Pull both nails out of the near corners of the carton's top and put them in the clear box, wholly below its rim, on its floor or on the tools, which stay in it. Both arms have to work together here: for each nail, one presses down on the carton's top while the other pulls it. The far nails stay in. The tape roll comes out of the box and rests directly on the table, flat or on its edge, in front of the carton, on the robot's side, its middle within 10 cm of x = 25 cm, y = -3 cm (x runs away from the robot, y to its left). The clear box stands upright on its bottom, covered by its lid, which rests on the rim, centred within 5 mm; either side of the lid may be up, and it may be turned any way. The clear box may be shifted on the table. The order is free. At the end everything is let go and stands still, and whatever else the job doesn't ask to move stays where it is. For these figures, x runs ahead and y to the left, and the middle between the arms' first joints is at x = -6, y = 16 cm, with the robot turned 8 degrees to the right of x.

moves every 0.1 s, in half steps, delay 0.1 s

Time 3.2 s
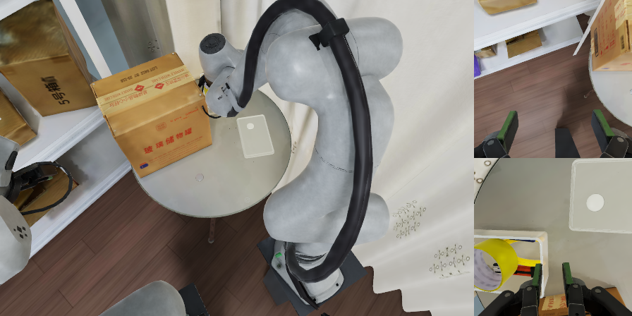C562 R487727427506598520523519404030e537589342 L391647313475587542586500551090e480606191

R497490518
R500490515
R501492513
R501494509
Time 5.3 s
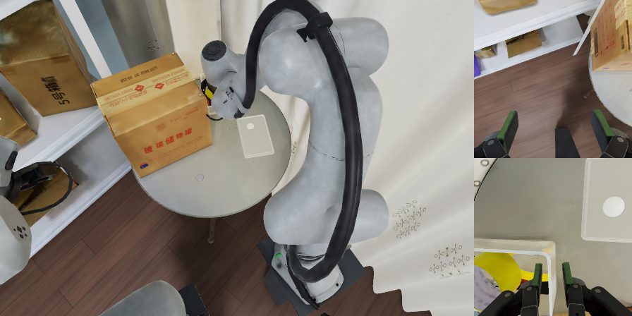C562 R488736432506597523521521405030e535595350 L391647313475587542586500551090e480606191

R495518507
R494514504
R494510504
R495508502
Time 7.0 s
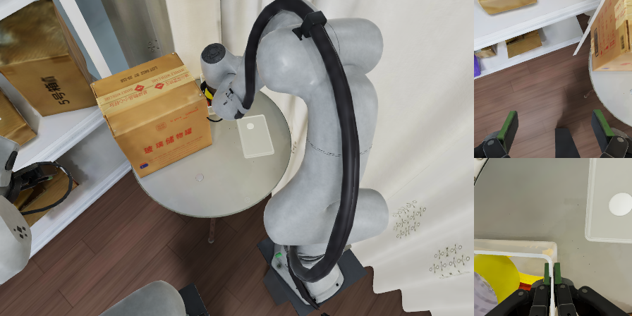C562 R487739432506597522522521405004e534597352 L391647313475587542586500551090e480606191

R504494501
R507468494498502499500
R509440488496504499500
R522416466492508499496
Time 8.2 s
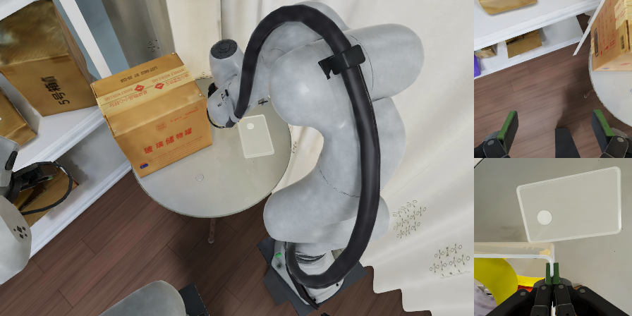C562 R498723407508599512505511401003e537582325 L391647313475587542586500551090e480606191

R510440330502522494497
R500440334504526495497
R495442339506528496497
R492444342508530497497
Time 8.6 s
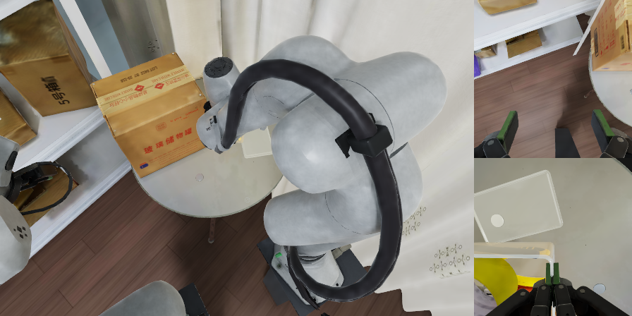C562 R496718383510599508493509401003e536578301 L391647313475587542586500551090e480606191

R489446345508530497497
R480456350507524499497
R472464353509516499497
R458484363509500499497
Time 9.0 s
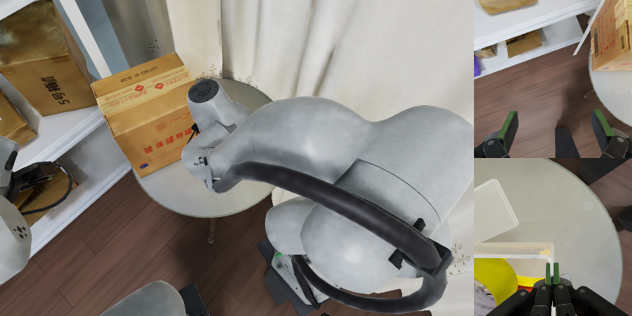C562 R491713360513599506481509402003e542580279 L391647313475587542586500551090e480606191

R446500371506486500497
R436520386506470500497e523522449
R427536398502460501497e494508483
R432544423502454501497
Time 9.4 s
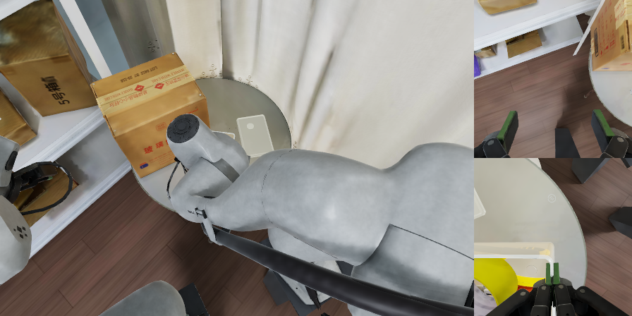C562 R481715338513599511492513401003e548584269 L391647313475587542586500551090e480606191

R437550442499450502497
R448552462495446502497
R458552475493444501497
R470552490493442501497
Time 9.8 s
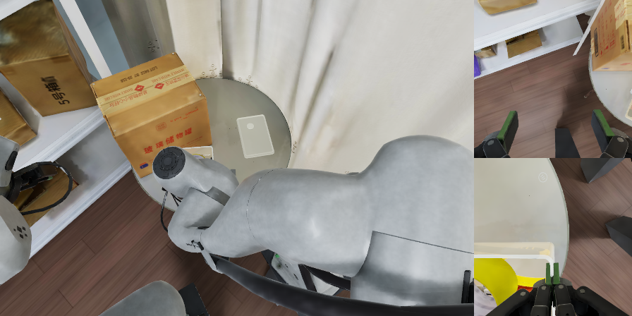C562 R474720331510598516513515402003e545583271 L391647313475587542586500551090e480606191

R480550501496442500497
R485550511496442499497
R487548516496442499497
R487554516496448499497
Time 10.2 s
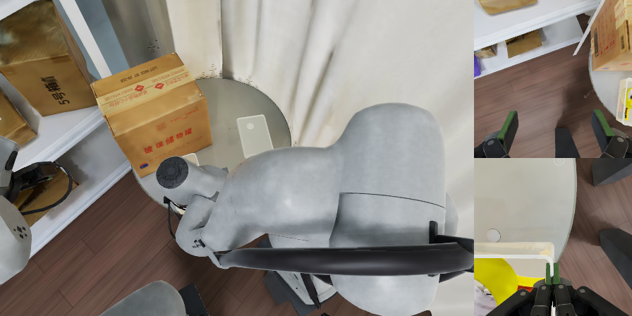C562 R471728331505598517541513410003e537580281 L391647313475587542586500551090e480606191

R488558514496456500497
R490558509496470500497
R491556501495484502497
R489538496494494504497
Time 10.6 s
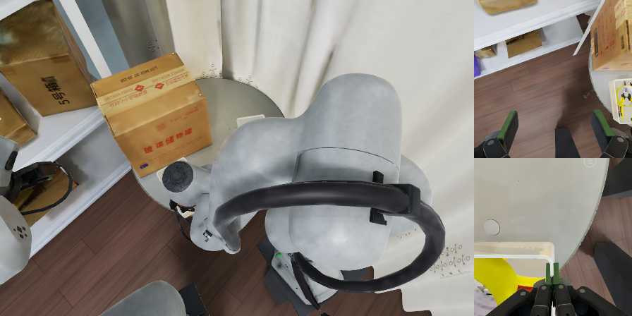C562 R472735333504598518557513419003e530579290 L391647313475587542586500551090e480606191

R483520493496498505497
R477504497496500505497e487502516
R477498499
R479496498
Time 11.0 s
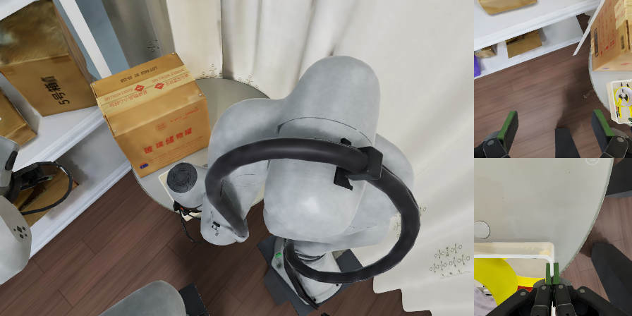C562 R472739333503599516558511419003e525580298 L391647313475587542586500551090e480606191

R483496500
R488496504
R491498505
R496498505
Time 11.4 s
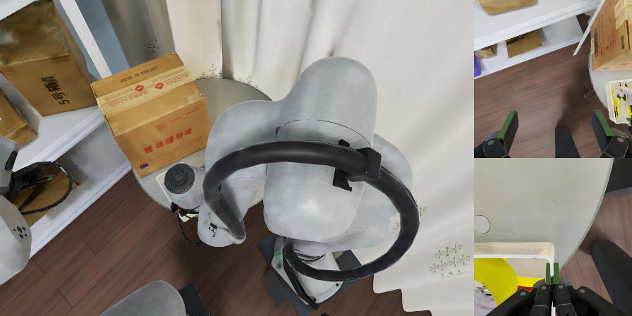C562 R470739332502599516557512419003e525580297 L391647313475587542586500551090e480606191

R499498504
hold
hold
hold
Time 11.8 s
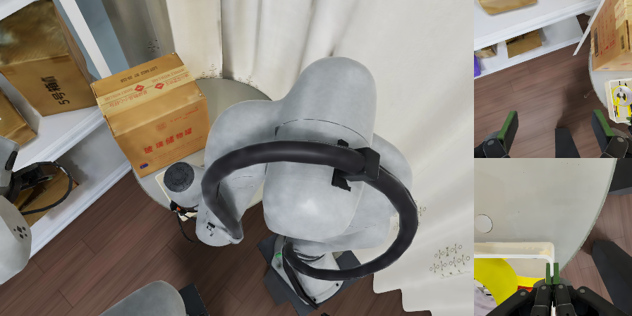C562 R470738333502599516558512419003e524580297 L391647313475587542586500551090e480606191

hold
R500500500502500501527
R500500500502500501527
R501474496502500501526
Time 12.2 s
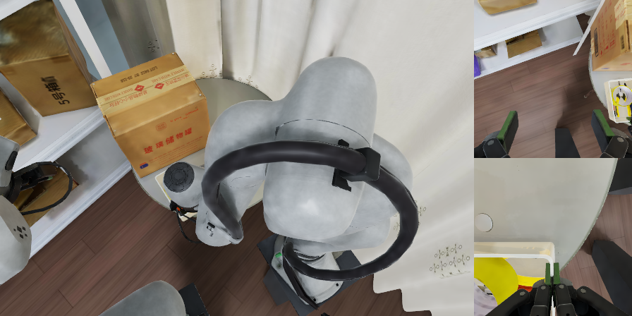C562 R469738333501599516558512419015e525580297 L391647313475587542586500551090e480606191

R506450491501500498515
R495430496496500499506e576494418
R486418499495498496500e583494417
R461428517486498497500e549494470
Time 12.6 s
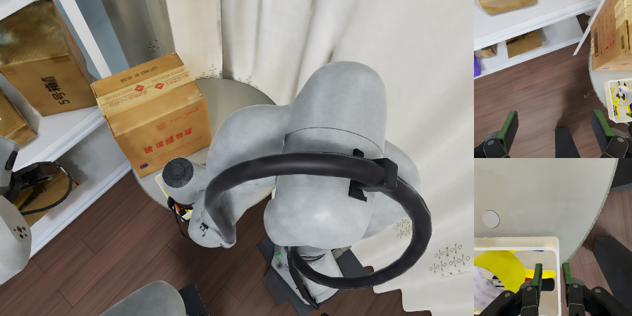C562 R467733333500599514557511418030e529579294 L391647313475587542586500551090e480606191

R439446534481498499500
R439486545475498497500
R447522546470500494500
R470552527473500493500
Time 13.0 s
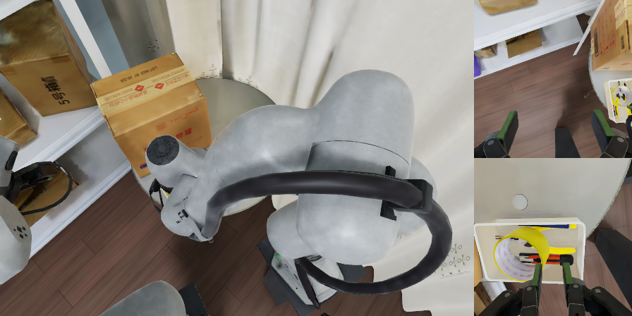C562 R457724340497599510558510419030e532579295 L391647313475587542586500551090e480606191

R487568510477500493500
R500568496483502493500
R503556488487504495500
R503540486491504494500
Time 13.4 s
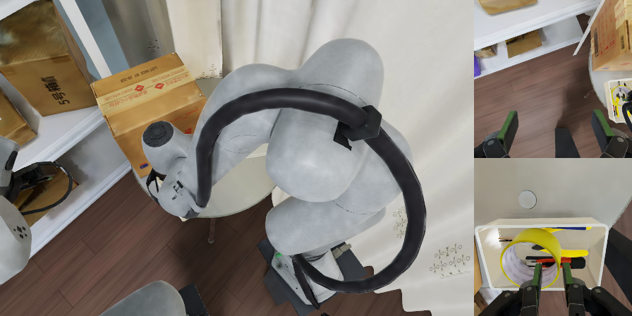C562 R455731342498600502559503419030e527580309 L391647313475587542586500551090e480606191

R504526491495504496500
R505516493497504497500
R507514494497504497500
R509512495497504497500
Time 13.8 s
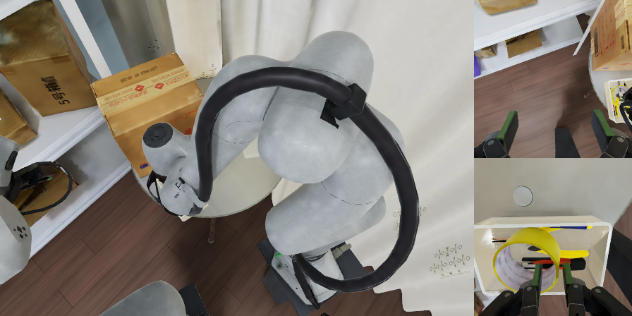C562 R454732342498600501559502419030e526581313 L391647313475587542586500551090e480606191

R509514495498504495500
R509512495498504495500
R508510497
R505506498
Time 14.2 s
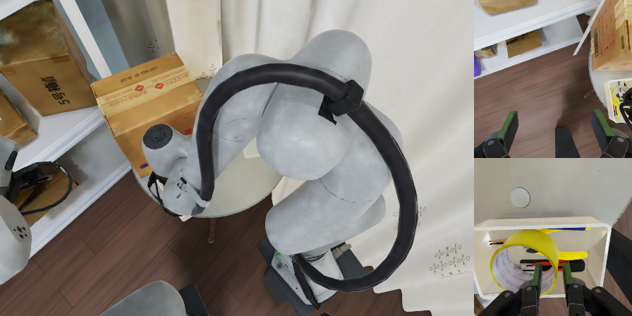C562 R455733341499600501558501419030e525581315 L391647313475587542586500551090e480606191

hold
hold
hold
hold
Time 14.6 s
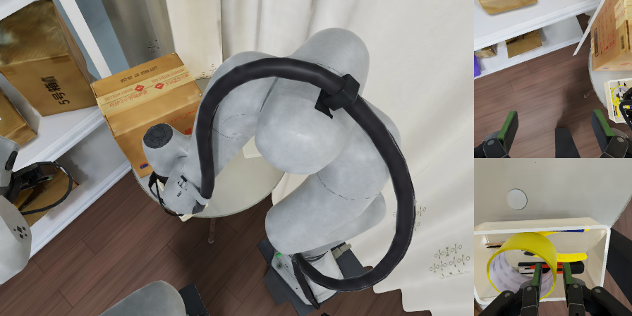C562 R455734341500600499557499418030e525581316 L391647313475587542586500551090e480606191

hold
hold
hold
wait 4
R502498501502500501470
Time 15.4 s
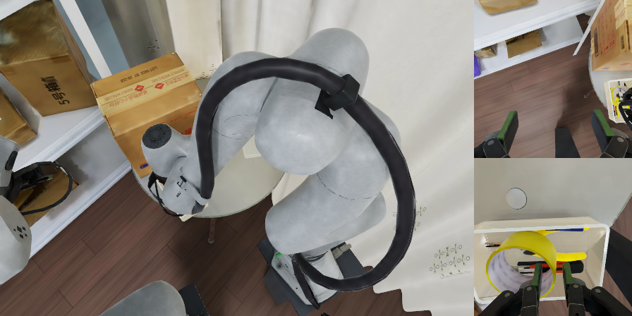C562 R455734341501600499558499418030e525581316 L391647313475587542586500551090e480606191

R502496501502500501470
R502496501502500501472
R502496501502500501482
R502498501502500501493
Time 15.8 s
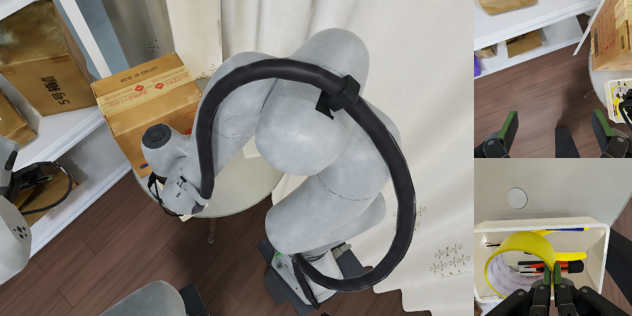C562 R455734341501600500558500418007e525581316 L391647313475587542586500551090e480606191

R504498500500500500494
R504468500500492500494
R504436500500486500494
R507408503500474500494
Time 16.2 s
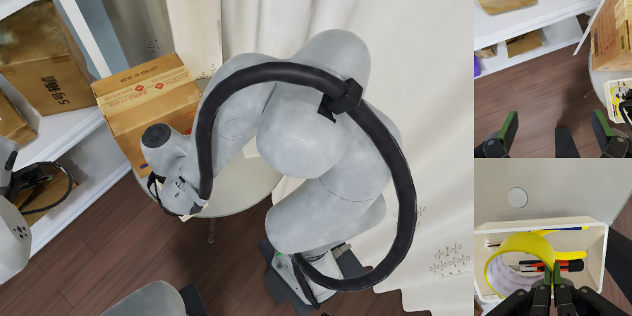C562 R455732340501600498558498419006e527580310 L391647313475587542586500551090e480606191

R511390511504464501494
R523406518506454502494
R532428522506446502494
R543458526501442503494
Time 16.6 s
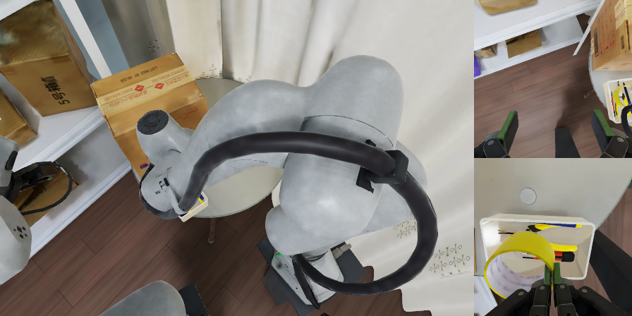C562 R457719342501600501572499431006e532579295 L391647313475587542586500551090e480606191

R553482528499440502494
R556496527495440502494
R555502524495440502494
R553502523494440504494
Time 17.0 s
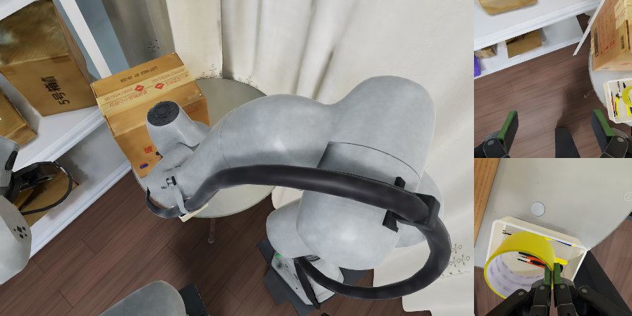C562 R465717347502600502588499453006e536579288 L391647313475587542586500551090e480606191

R551500523494440504494
R549498522496440505494
R549496522497440503494
R549498522499440504494
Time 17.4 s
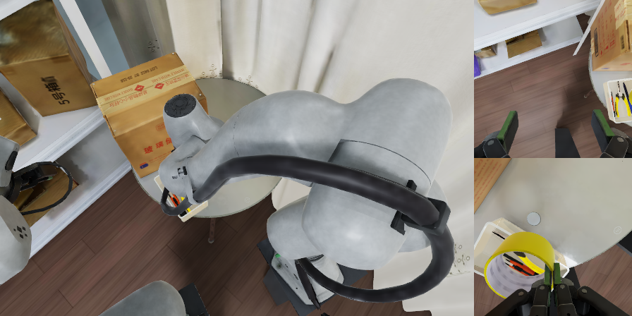C562 R473717351502600501598498479006e539578288 L391647313475587542586500551090e480606191

R551498524499440504494
R554498526499438504494
R555498529499438504494
R553500528499438502494
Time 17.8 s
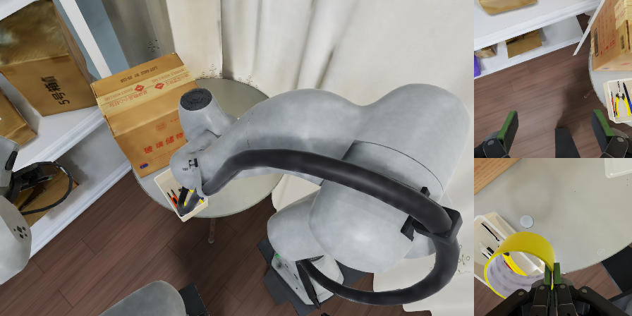C562 R479717354501600500600499503006e542578287 L391647313475587542586500551090e480606191

R552504527499438502494
R546512525499438502494
R542520523499436502494
R535534520501436503494
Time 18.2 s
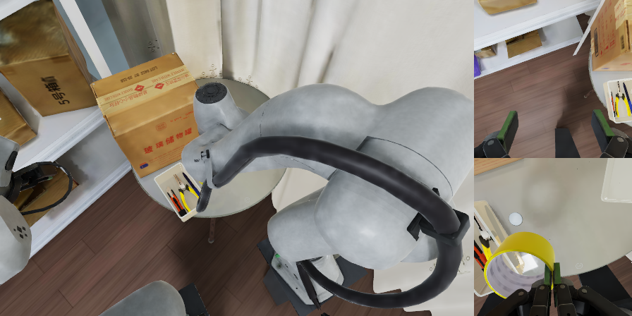C562 R487717358501600500595499530006e544578287 L391647313475587542586500551090e480606191

R527548517501436503494
R517570511499438502494
R508588507499438502494
R500596504497444501494
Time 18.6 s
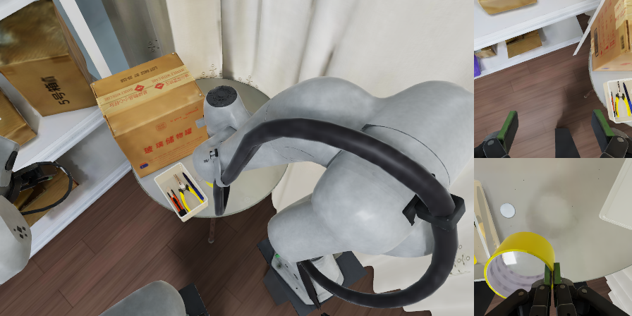C562 R492723360501600502581498559006e543578293 L391647313475587542586500551090e480606191

R499602504496452500494
R496592505495466502494
R495582507495478502494
R498558510497488503494
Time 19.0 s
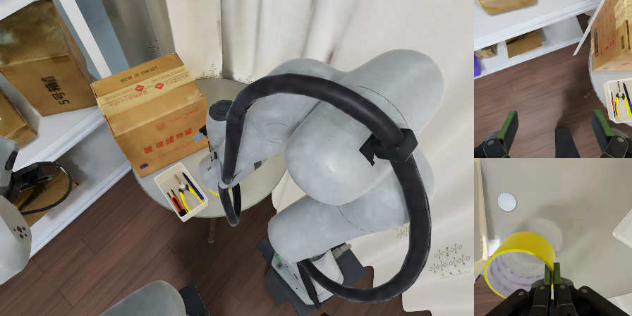C562 R492733359501600501570499571006e537578304 L391647313475587542586500551090e480606191

R497538514497492501494
R497522518499494502494
R496512520499494502494
R497510518
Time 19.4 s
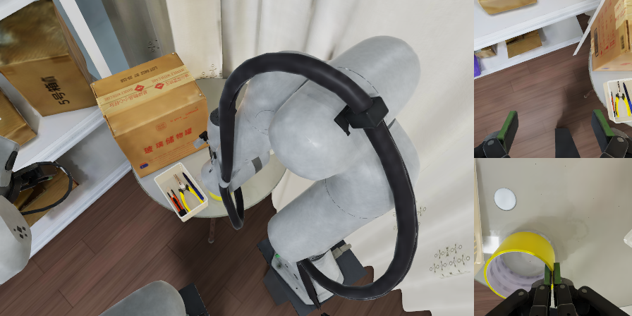C562 R492738359501600500568500573006e533579311 L391647313475587542586500551090e480606191

R498510516
R499510513
R499510508
R499508504
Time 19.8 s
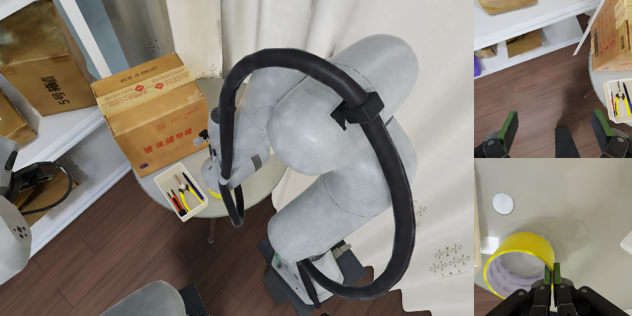C562 R491738361500600500567500574006e533579313 L391647313475587542586500551090e480606191

R500508500
R501506498
R501506496
R501506496
R501506496500500500514 L527510539497502490460
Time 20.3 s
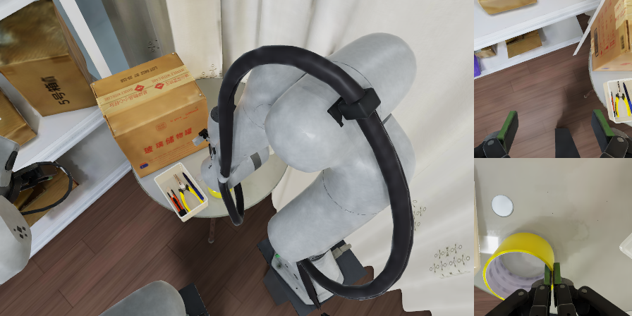C562 R491738361500600500567500574006e533579314 L391647313475587542586500551090e479605191

R501506496500500500513 L553518577495504481460
R501476496500500500513 L577526615490506472460
R501444496 L587530638487506467460
R501398496500506500500 L586530651486506464460
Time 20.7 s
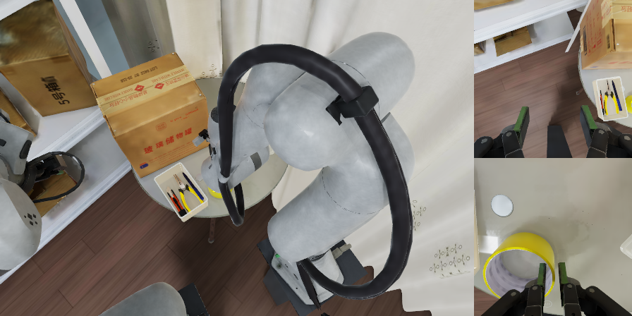C562 R491738361500600500566500575020e534579311 L400650322485590541587493548057e474599195

R500358494500512500500 L584530656484506464462
R499330493502514501500 L581530657486506464473
R498316488504516501500 L581530659486506464483
R497316492503520503500 L581530659486506464493
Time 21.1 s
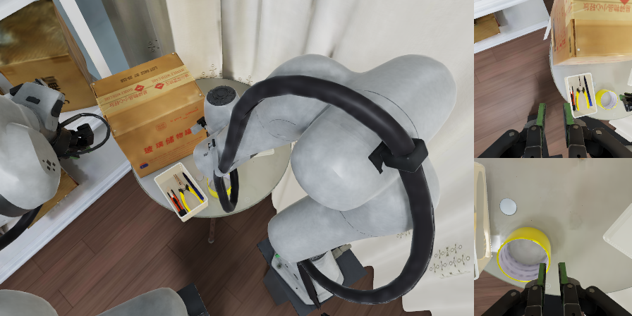C562 R491720364502600499570499572020e543578296 L414655341502593536587481545019e462587209

R491322494503522503500 L581530659488504465500
R483332506500524504500 L581528659488504465500
R475342518499524504500 L583528660488504465500
R468352532497526503500 L585528659488506465500
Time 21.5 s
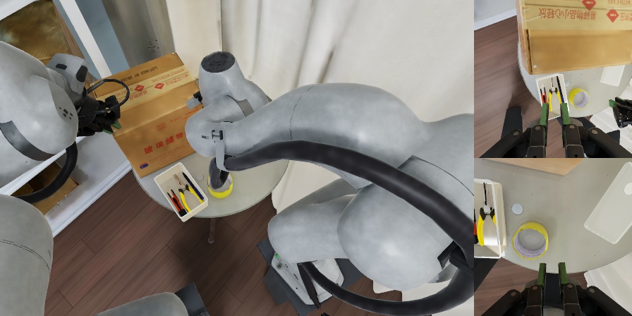C562 R489696368500600502575499566020e552580280 L426659361519593531584469543019e452579228

R464360546496526500500 L586530657488506465500
R459376559496524499500 L581538647487506467500
R453388569494522498500 L577544636487506467500
R445426579493520495500 L555562604491504475500
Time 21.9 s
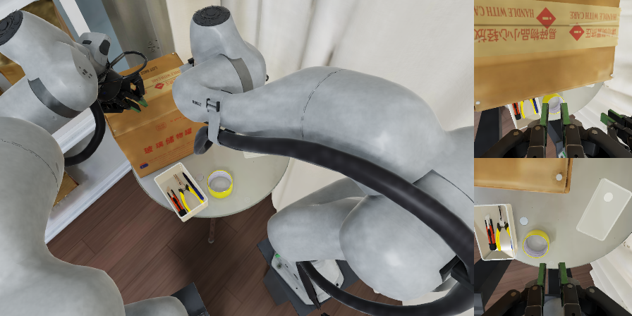C562 R485678376498600503581500559020e552580279 L437664378532591527580459543019e446577247

R437456589493520495500 L536576572494504483500
R434494590491518494500 L519570544497504490500
R431516587491516496500 L508558529
R445518558491512496500 L504540521
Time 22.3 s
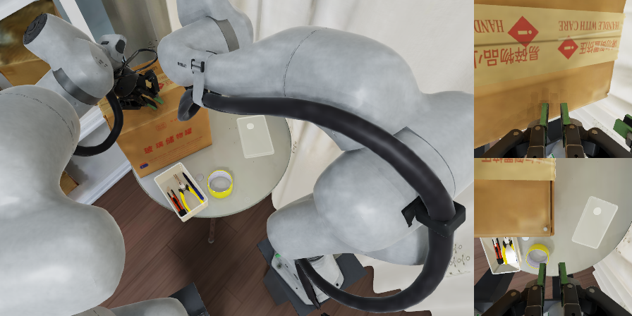C562 R478672392499600503586500552020e545578292 L443676387540589522577454544019e443579261

R456512530494508498500 L504530517
R500500500500500500500 L500500500500500500500
R500500500500500500500
R503494493
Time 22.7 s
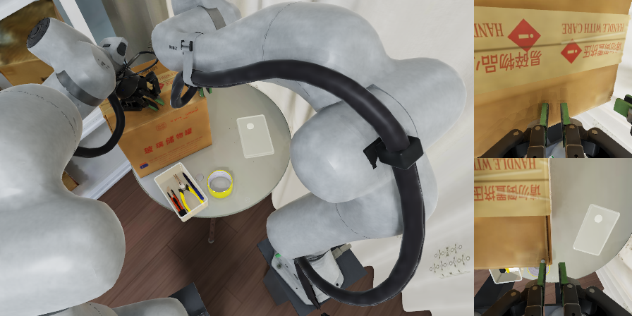C562 R476675398499600500587501550020e541577302 L443677387541589522577454544019e442580263

R496494490
R493494486
R490494483
R490494483
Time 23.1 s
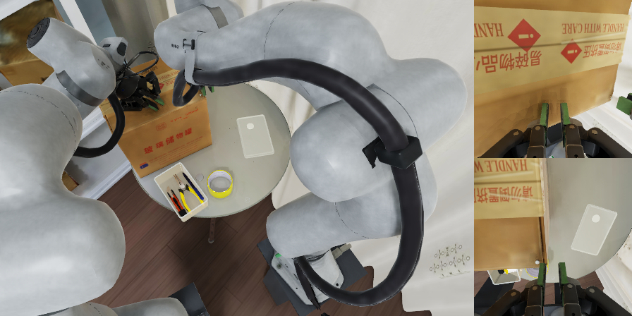C562 R477675399500600500587500549020e541577302 L443677387541589522577454544019e442580263

R480494481 L500508500
R468492478 L500516500
R461496478 L499524502
R458498481 L501532503
R465498484 L501532503
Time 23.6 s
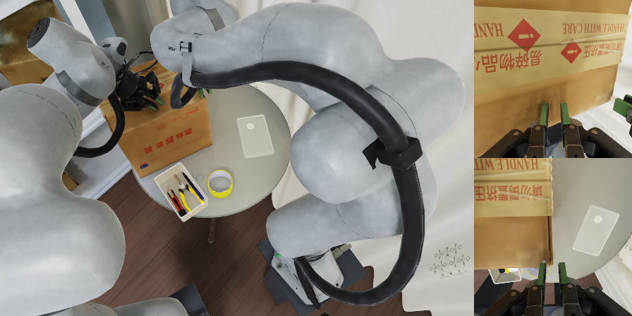C562 R474675397500600500586500552020e540577302 L443677387541589522577454544019e442580263

R474504490 L500538504
R480510492500506500500 L500544504
R483512493498506499500 L500548504
R484516491498506499500 L500548504
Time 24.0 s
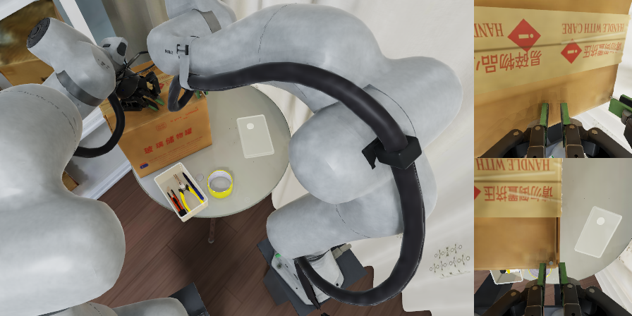C562 R473676397500600501585500552020e540577302 L443677387541589522577454544019e442580263

R484518491500506500500 L500548504
R486516492500506500500 L500548504
R487512490500506500500 L500548504
R490508487500506500500 L500548504
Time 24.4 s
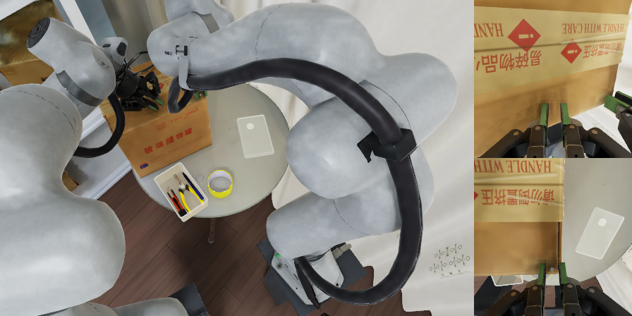C562 R472678397500600500585500552020e539578303 L443677387541589522577454544019e442580263

R490504487500506500500 L500548504
R490504487500506500500 L500548504
R490504487500506500500 L500548504
R490504487500506500500 L500548504
R492504488 L500548504
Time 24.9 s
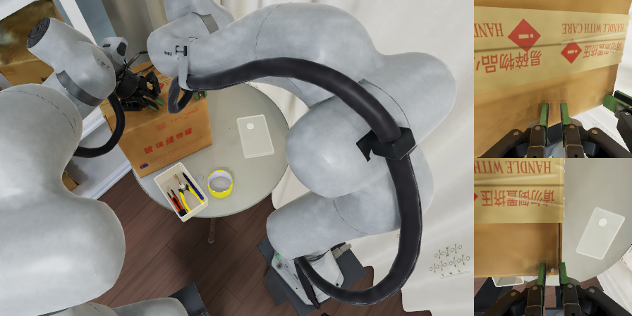C562 R472678397499600500586500552020e539578304 L443677387541589522577454544019e442580263

R494504489 L500548504
R497504490 L500548504
R501504492 L500548504
R502504494 L500548504
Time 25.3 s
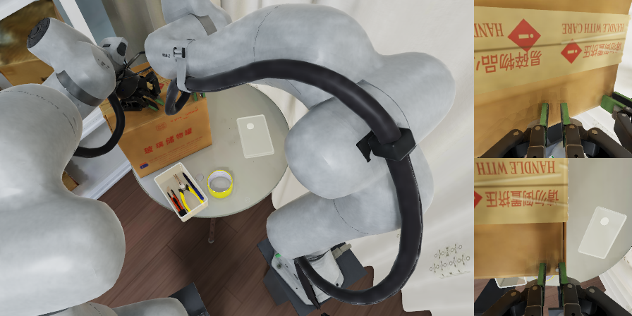C562 R470678396500600500587500550020e539578303 L443677387541589522577454544019e442580263

R502504494 L500548504
R502504494 L500548504
R507504499 L500548504
R512504503 L500548504
R514504503 L500548504
R514504503 L500548504
R514504503 L500548504
R514504503 L500548504
R514504503 L500548504
R514504503 L500548504
R514504503 L500548504
R514504503 L500548504
R514504503 L500548504
R514494503 L500548504
R514482503 L500548504
R514482503 L500548504
R514482503 L500548504
R514484503 L500548504
R514484503 L500548504
R512484503 L500548504
R510486502 L500548504
R504490501 L500548504
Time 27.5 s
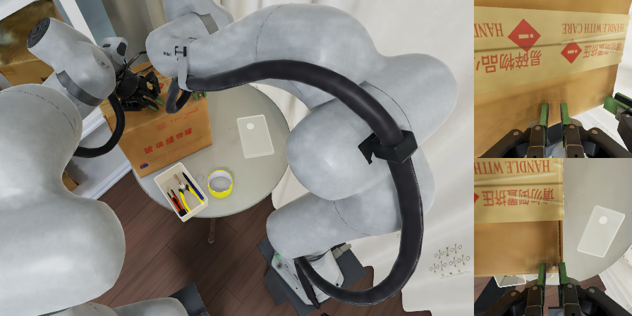C562 R472677397500600500587500549020e539577303 L443677387541589522577454544019e442580263

R500494500 L500548504
L500548504
L500548504
R497502503 L500548504
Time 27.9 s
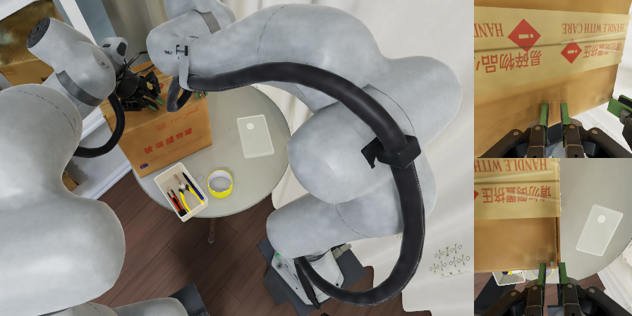C562 R473676396500600501587500550020e540577302 L443677387541589522577454544019e442580263

R497502503 L500548504
R497502503 L500548504
R497502503 L500548504
R495502502 L500548504
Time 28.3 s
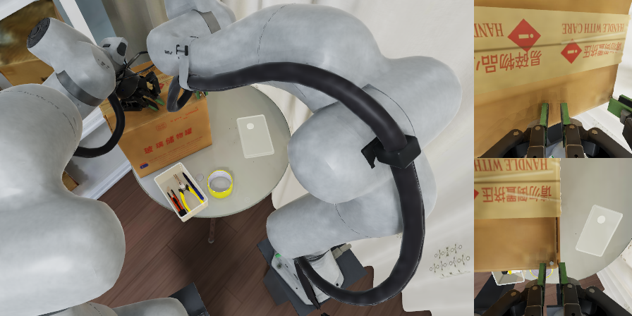C562 R473676396500600500586500550020e540577302 L443677387541589522577454544019e442580263

R495502502 L500548504
R495502502 L500548504
R495502502 L500548504
R497500503 L500548504
L500548504
L500548504
L500548504
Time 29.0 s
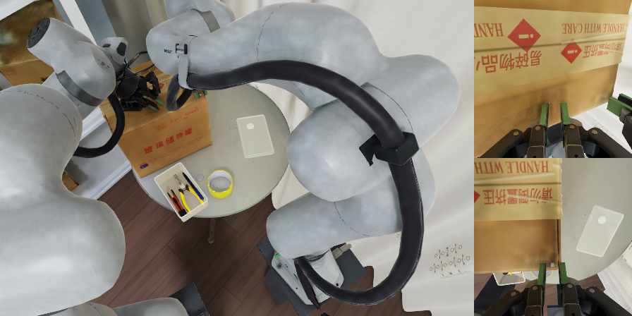C562 R472676397499600500586500550020e540577303 L443677387541589522577454544019e442580263

L500548504
L500548504
R501506498 L500548504
R500512500 L500548504
R500514500501502498500 L500548504
R499518502 L500548504
R499520502 L500548504
R499520504 L500548504
